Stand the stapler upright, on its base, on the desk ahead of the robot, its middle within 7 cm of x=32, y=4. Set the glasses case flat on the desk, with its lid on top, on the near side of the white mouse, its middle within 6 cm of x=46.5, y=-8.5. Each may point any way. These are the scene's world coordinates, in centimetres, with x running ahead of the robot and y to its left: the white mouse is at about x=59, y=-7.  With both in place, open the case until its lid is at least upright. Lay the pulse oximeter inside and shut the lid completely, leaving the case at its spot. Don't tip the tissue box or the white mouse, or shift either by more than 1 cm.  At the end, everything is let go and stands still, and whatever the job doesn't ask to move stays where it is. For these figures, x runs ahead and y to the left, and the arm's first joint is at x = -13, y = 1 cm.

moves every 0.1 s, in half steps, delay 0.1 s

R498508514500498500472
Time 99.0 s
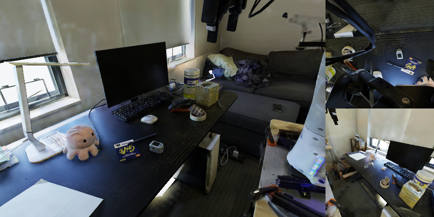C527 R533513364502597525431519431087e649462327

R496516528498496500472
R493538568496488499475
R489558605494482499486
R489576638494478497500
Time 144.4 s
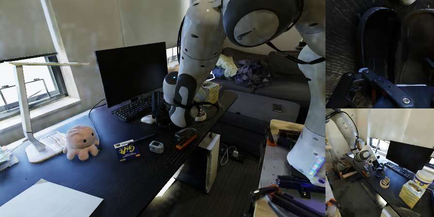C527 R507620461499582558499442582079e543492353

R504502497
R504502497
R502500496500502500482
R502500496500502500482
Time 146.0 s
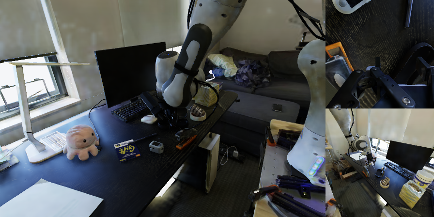C527 R497609425496598522442480579061e562467358

R444456414463418487500
R447468423466420486500
R453500442477444491500
R457530456486468498500
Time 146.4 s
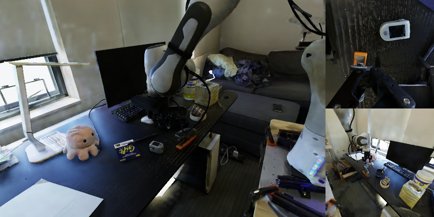C527 R490607409501600502415500553061e565464363

R466542480496486501500
R474544497500494502500
R476528515501496504500
R476510527503498506500
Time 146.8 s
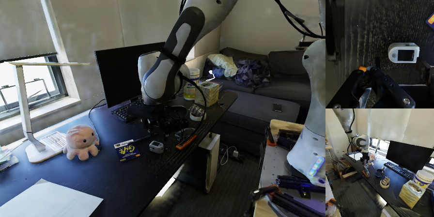C527 R489614401504600499413504548061e562467363

R476496533503498508500
R476490533503498510500
R478488531503498510500
R480488530503498508500
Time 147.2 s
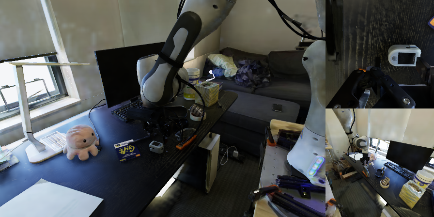C527 R488614402503600499412503548061e561468363

R485490524503500506500
R490494515
R493498505
hold
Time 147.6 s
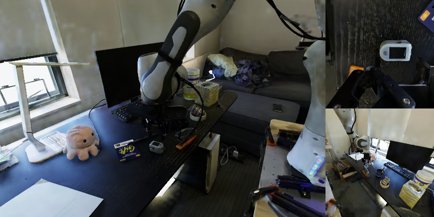C527 R486613406500600500412500548061e561468364

hold
hold
hold
hold
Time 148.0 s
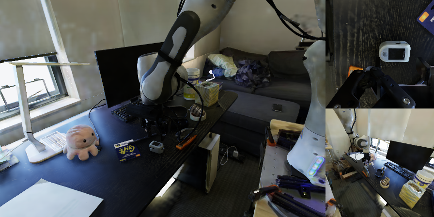C527 R485613405500600500412500548061e561468364

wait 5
R502512500500498500520
R500524498500498500520
R500540498500498500517
R499554496500498500507
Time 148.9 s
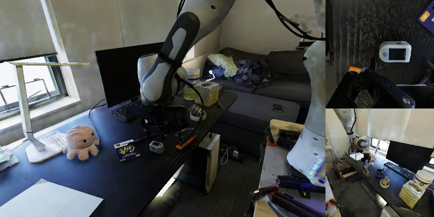C527 R486615405501600500412500548082e559470364

R496558498
R494558497
R490548499
R488540500
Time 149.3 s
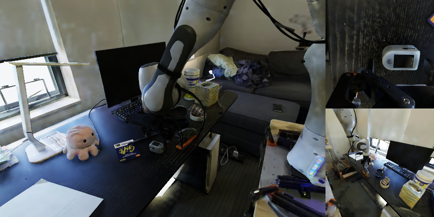C527 R487623405501600501412501547081e556473364

R488524500
R488512498
R490504499
R490502497
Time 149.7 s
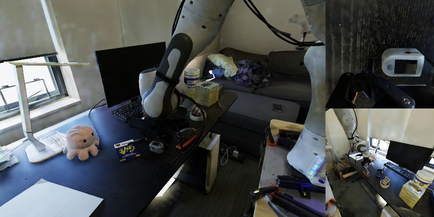C527 R486626405502600502412501547081e554476365

R490500497
R492502497
R494502497
hold
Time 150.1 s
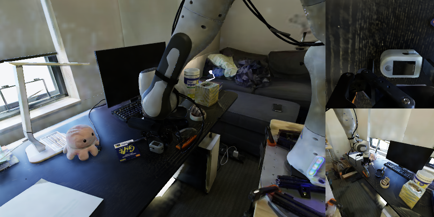C527 R486626405501600500412500547081e554476365

hold
hold
R500500500500500500460
R500500500500500500460
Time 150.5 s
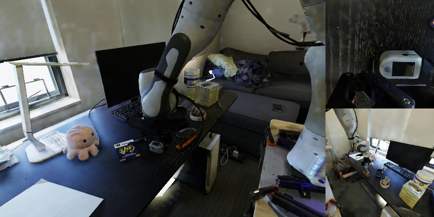C527 R485626405500600500412500547078e553476365

R500500500500500500460
R500500500500500500460
R500500500500500500460
R500500500500500500460
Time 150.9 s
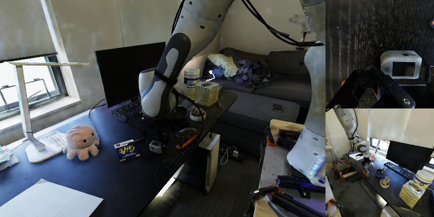C527 R485626405500600500412500547061e553476365

R500500500500500500460
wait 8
R500486500
R500472500
R505446509
R510422515500498500490
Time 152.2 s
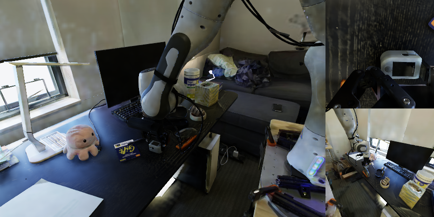C527 R484626405500600500412500547061e554475366

R527420542500488498490
R547428562499476496490
R569446593499466494490
R586462618499460494490
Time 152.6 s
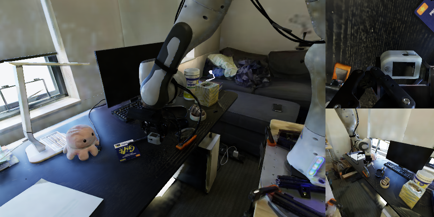C527 R484618413497600501409497541061e557472368

R592470631499456494490
R592472633497454494490
R583474621497456494490
R573472610497456494490
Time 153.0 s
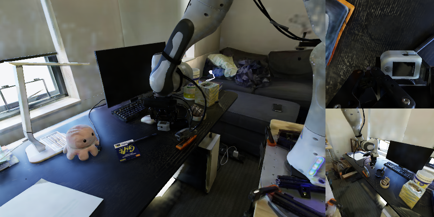C527 R498616438498600502402498519061e561471378

R555480590497464496490
R543490572497470496490
R529500544497480496490
R519508525497488494490
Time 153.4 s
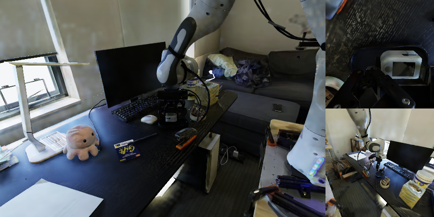C527 R505615452497600501400497504061e564471385

R509508507497492494490
R504504499497494494490
R504500497499496494490
R504496497499498494490
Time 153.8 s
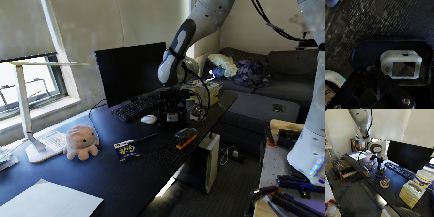C527 R506616453498600501400498502061e564472387

R506494499499498494490
R506494499499498494490
R506496499
R506496501
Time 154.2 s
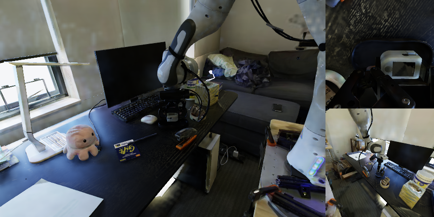C527 R505616453499600500400499500061e564472387

R506496501
R506498501
hold
hold
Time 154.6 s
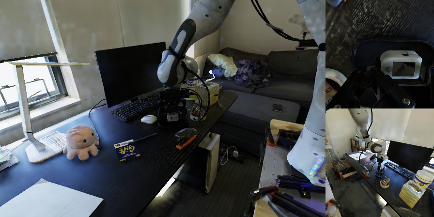C527 R506616453500600500400500501061e564472387

hold
hold
R502512502
R505526505500498500490
R505544507
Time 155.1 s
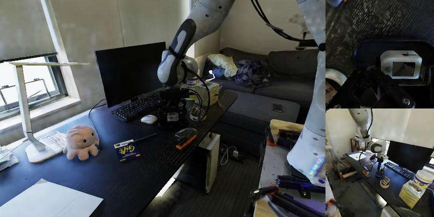C527 R506616453501600500400501501061e563473388

R505556509
R499556510
R491550511501496504490
R487534510501496506490
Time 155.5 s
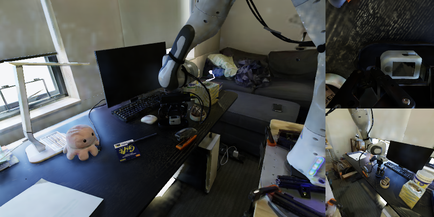C527 R509623453504600499400504501061e561475389

R485522510501496508490
R485512510501498508490
R485508510501498508490
R487508508501498508490
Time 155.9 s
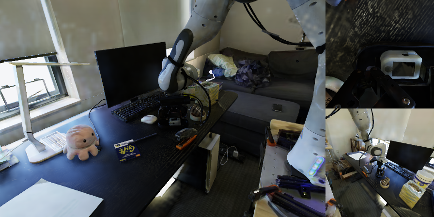C527 R509624453504600499400504501061e560477390

R487510506501496508490
R489510505501498506490
R494508503
R496506501
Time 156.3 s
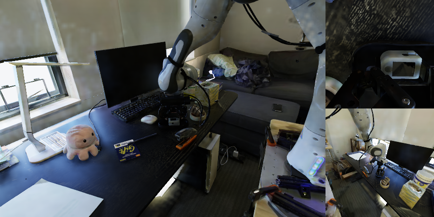C527 R508625454501600500400501500061e560478391

hold
hold
hold
hold
hold
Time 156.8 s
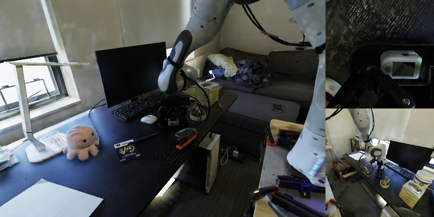C527 R507626454500600500400500500061e560478391

R502498500500500500514
R502498500500500500512
R502484500500500500512
R502468500500500500506
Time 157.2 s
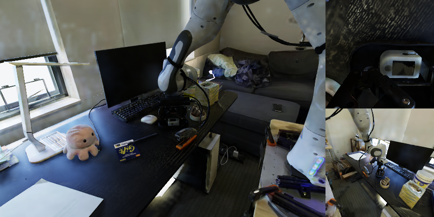C527 R507625454500600500400500500073e560478391

R502428502
R505390505
R511370511
R516362516
